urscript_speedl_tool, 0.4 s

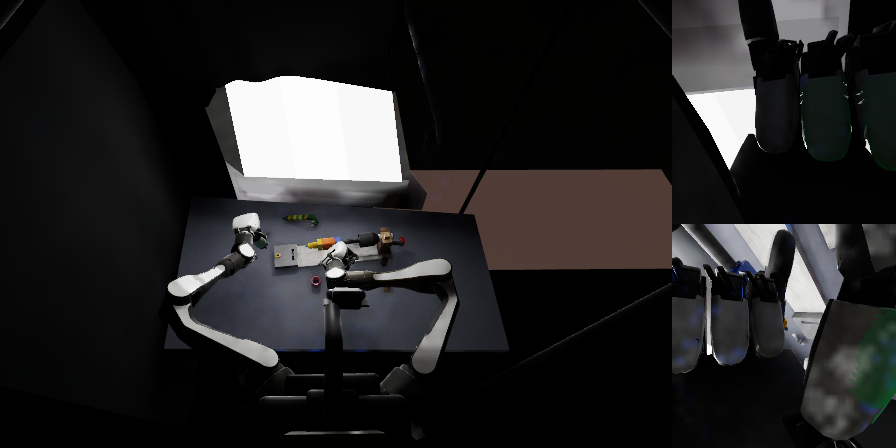R 53 1187 557, 11 99 -10, 12 -12 -99, 37, tips 29 105 71, 32 42 75, 19 75 5, 35 73 -7, 50 72 -24. L -269 1208 717, 61 70 37, -43 -9 90, 42, tips 38 -112 67, 38 -44 70, 19 -76 8, 34 -74 -5, 46 -74 -24. Camera 1294, 1 84 54, 100 -1 0

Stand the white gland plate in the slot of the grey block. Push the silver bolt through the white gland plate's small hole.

speedl(in_tool([-0.010, 0.039, 0.066, 0.17, 0.18, -0.04]), a=5) # right
rq_move(164) # right
set_thumb([0.000, 0.000, 0.000]) # right
set_index([0.000, 0.000, 0.000]) # right
set_middle([0.000, 0.000, 0.000]) # right
set_ring([0.000, 0.000, 0.000]) # right
set_little([0.000, 0.000, 0.000]) # right
speedl(in_tool([0.050, 0.059, 0.027, -0.03, 0.15, -0.17]), a=5) # left
rq_move(152) # left
set_thumb([0.000, 0.000, 0.000]) # left
set_index([0.000, 0.000, 0.000]) # left
set_middle([0.000, 0.000, 0.000]) # left
set_ring([0.000, 0.000, 0.000]) # left
set_little([0.000, 0.000, 0.000]) # left
